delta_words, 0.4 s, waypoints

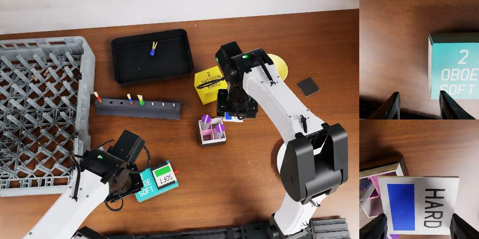R 143 793 319, 2 100 -6, 100 -2 -6, 55. L -156 822 119, -1 100 -1, 92 2 39, 36. Camera 915, -1 93 36, 100 1 0

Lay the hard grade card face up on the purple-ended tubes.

R left 43 up 40 near 25 tipaway 4 ccw 10 tipleft 1 close 5 L right 0 close 1
